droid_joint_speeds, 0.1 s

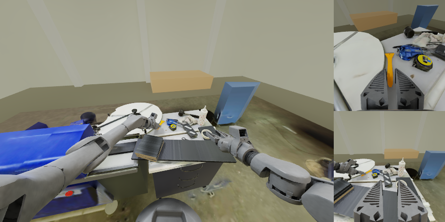R joints -94 -30 24 -157 48 -47 -14, 473 -247 243, 89 16 -42, 17 -99 0, 54. L joints 10 24 44 -64 -44 40 2, 759 120 19, 65 -26 -71, -37 -93 0, 32. Base. Camera 55 23 682, 82 2 -57, 3 -100 1

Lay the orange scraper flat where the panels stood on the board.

[0.00, 0.00, 0.00, 0.00, 0.00, 0.00, 0.00, 0.54, -0.02, -0.08, 0.01, 0.15, 0.05, -0.15, 0.01, 0.73, 0.000, 0.000, 0.00]
